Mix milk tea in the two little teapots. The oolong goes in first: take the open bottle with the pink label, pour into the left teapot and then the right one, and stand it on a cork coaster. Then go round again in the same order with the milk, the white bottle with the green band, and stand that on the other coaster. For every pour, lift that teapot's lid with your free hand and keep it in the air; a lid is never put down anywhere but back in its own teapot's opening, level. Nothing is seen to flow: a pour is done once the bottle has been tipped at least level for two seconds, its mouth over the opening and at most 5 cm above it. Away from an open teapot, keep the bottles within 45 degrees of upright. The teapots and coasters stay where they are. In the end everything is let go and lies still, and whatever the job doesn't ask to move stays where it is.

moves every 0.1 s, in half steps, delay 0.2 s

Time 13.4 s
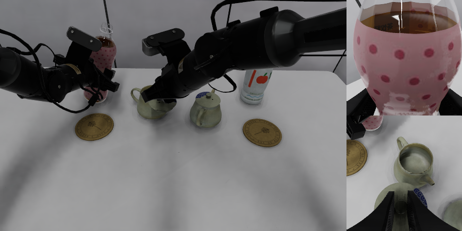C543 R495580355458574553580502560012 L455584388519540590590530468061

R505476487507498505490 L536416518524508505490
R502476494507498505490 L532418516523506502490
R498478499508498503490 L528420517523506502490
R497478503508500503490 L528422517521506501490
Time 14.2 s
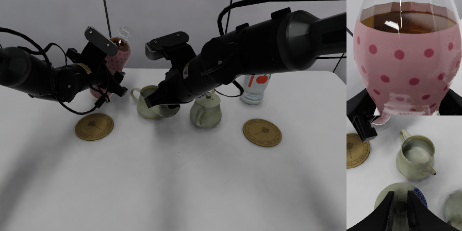C543 R496579351458574552580502560012 L462583387523539589581543460061

R499488502 L514422520520500492490
R499494502 L514422520519500490490
L512422519519500490490
L511430517516500491490
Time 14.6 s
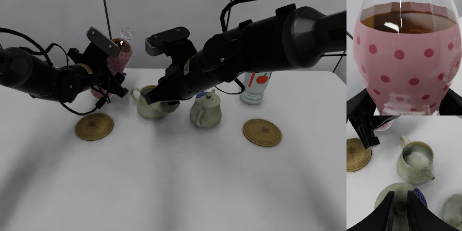C543 R496577352457573554579502561012 L462583387523539589580545459061

L507444511514500492490
L504462506510500495490
L501482503505500498490
hold
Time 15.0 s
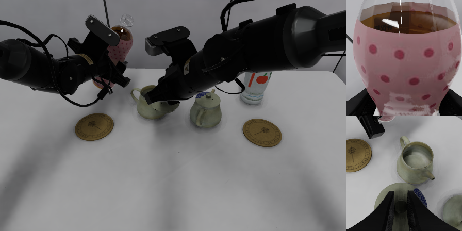C543 R496577352457572554579502561012 L464576390524532591582544463061

L501504498
L501504498
L510516497501502509490
L517528495503504516490
L519538494507508528490
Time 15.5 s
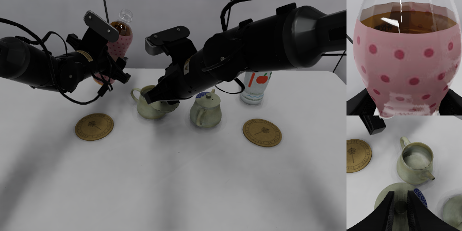C543 R496577352457572554579502561012 L464574390525530592582544463061

L517548495509510540490
L504544500509512546490
L493534502508512548490
L485522507510512548490
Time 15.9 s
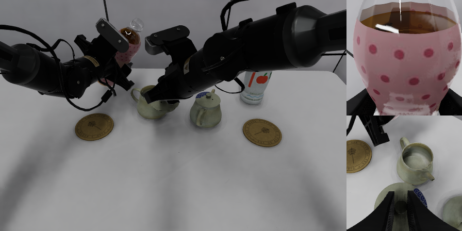C543 R496577352457572554579502561012 L467577389526530592572558461061

L481514510510512548490
L481512512510512548490
L481514512510512548490
L481518512509512550490
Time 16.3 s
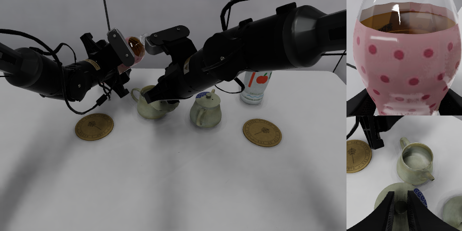C543 R496577352457572554579502561012 L467578390526530592551576461061

L483522511507512550490
L486522510506512551490
L488522508505512551490
L490520509507514550490
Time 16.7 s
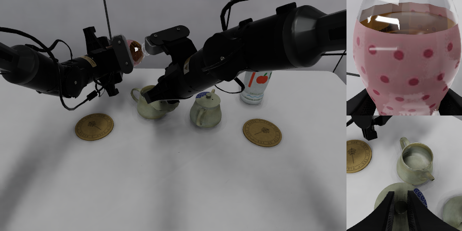C543 R496577352457572554579502561012 L464578392525529592527589464061

L490520509507514550490
L492520510507514550490
L492520510507512550490
L495520509505512549490
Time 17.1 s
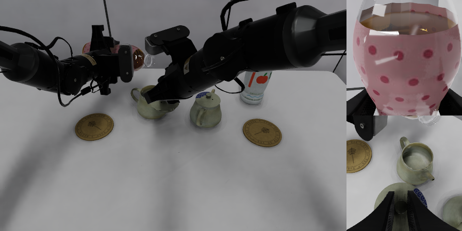C543 R496577352457572554579501561012 L464578394526530592503595468061

L497520509505512549490
L497520508504510540490
L496522505503508533490
L496522500499504521490
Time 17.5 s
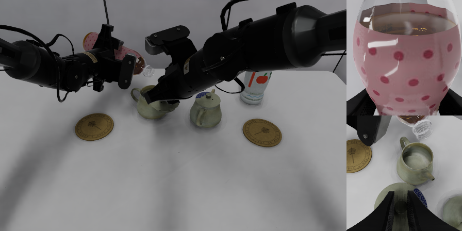C543 R496577352457572554579501561012 L464577395526531591472593476061

L496522500496500511490
L496520500494500504490
L496518499
L496518499
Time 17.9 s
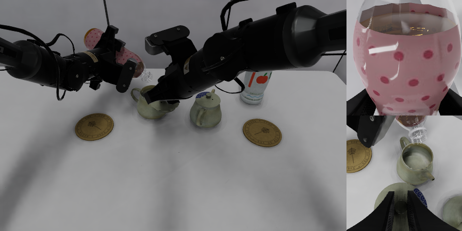C543 R496577352457572554579501561012 L464578396526532591461590480061

L496518499
L496516499
L496512500
L497506501
